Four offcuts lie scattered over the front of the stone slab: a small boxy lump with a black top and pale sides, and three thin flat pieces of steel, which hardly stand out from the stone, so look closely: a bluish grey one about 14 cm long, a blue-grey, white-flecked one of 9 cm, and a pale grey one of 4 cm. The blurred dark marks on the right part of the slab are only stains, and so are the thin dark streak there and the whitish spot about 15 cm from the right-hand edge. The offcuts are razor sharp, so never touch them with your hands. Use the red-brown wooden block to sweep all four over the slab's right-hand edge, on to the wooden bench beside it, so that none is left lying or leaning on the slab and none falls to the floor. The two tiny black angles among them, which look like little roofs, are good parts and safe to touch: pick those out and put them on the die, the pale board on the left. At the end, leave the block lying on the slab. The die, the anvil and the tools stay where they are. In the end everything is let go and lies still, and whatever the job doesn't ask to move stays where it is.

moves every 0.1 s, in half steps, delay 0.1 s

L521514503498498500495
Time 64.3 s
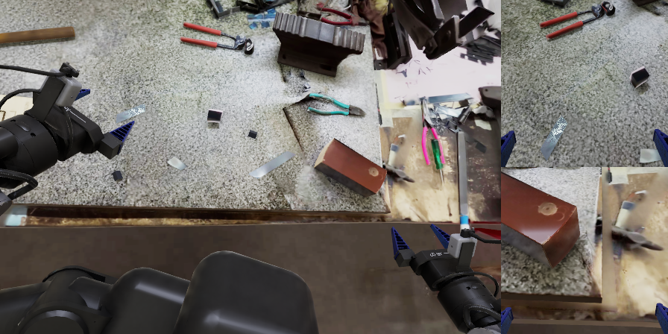C573 R623689268491557582600504508104e604658153 L455657320547556568582501443103e381630226

L541526503494496503495
L575550501489496506488
L594564506487492508490
L610578502485492509485e553468666
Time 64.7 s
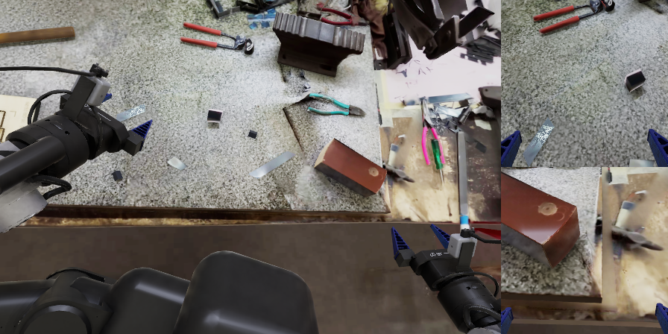C573 R623689268491557582600504508104e604658153 L466663322542561568585500448093e384625239

L614578503487492508489e581476677
L616576503487494508484
L616576504485492509489
L613576509485490509484
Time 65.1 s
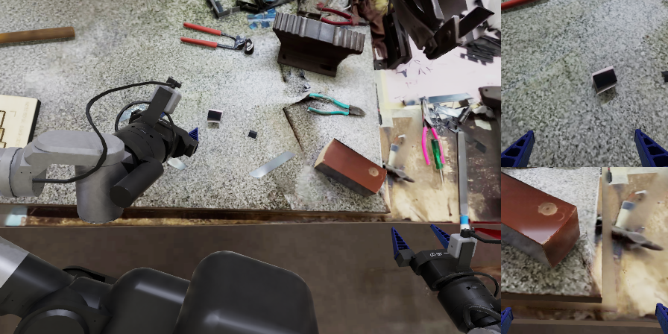C573 R623689268491557582600504508104e604658153 L490679323534569564589499454073e403619273

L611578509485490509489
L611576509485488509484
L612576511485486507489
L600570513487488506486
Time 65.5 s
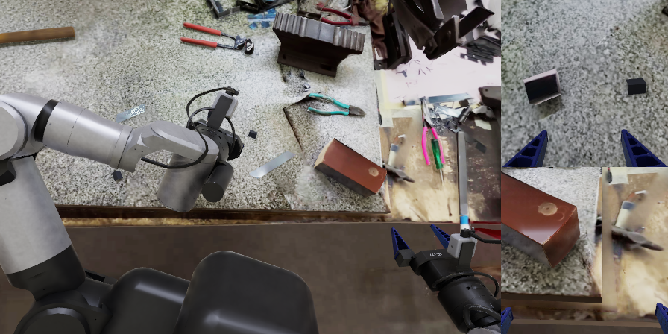C573 R623689268491557582600504508104e604658153 L514695324525577558592499461054e434622293

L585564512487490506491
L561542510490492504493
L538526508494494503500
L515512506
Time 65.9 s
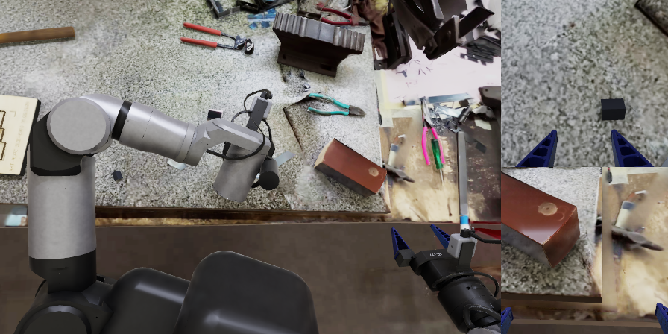C573 R623689268491557582600504508104e604658153 L529705326520582553594500466042e454628297

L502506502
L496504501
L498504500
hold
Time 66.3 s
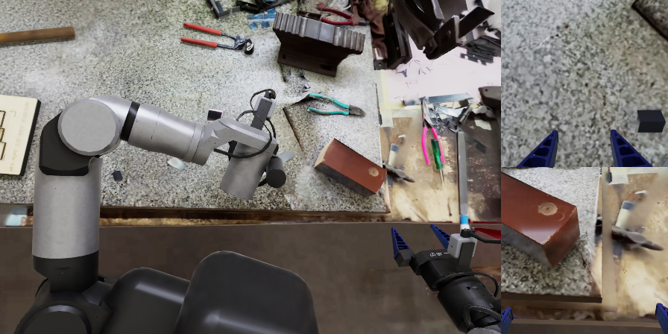C573 R623689268491557582600504508104e604658153 L531707326518583553595500467041e457629297

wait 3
L514500487503508495500
L529500477506518489500
L540500463509528484495
L546500460511530482495
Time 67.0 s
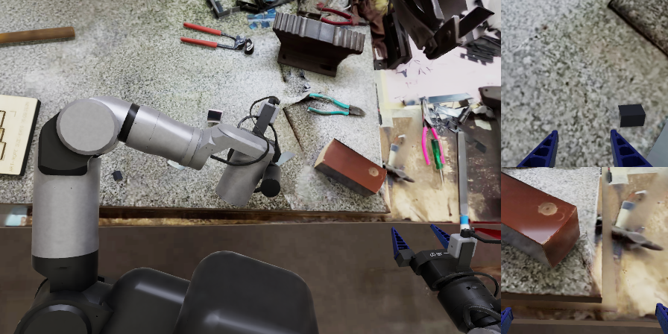C573 R623689268491557582600504508104e604658153 L536707323527580554591496459040e456630297

L534502464506524487500
L520502476505516493500
L511500492503508495500
L503502495
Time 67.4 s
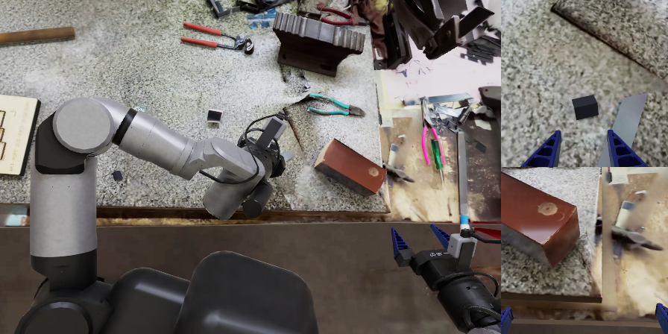C573 R623689268491557582600504508104e604658153 L542707318542574553583492446036e454632298

hold
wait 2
L506512511
L516526520
L516534524
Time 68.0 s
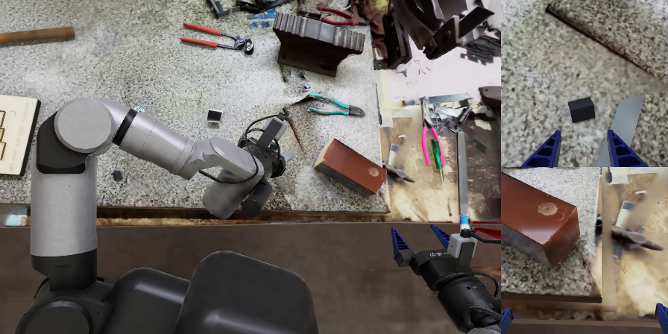C573 R623689268491557582600504508104e604658153 L543708319543574552583491445036e454633298

L516530522
L511522514
L508514509
L505506505500500500471
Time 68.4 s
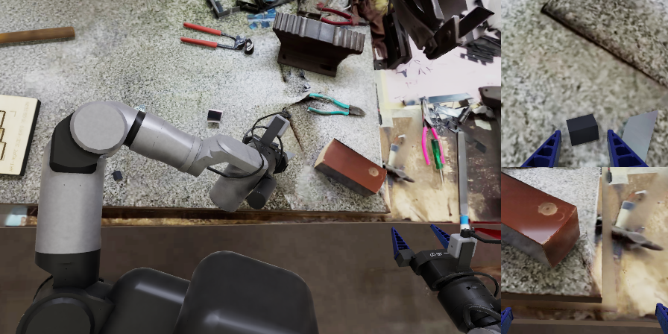C573 R623689268491557582600504508104e604658153 L546714322543574552583491445036e457636298

L502502502500500500471
L502500498500500500484
L502500498500500500486
L502500498500500500486
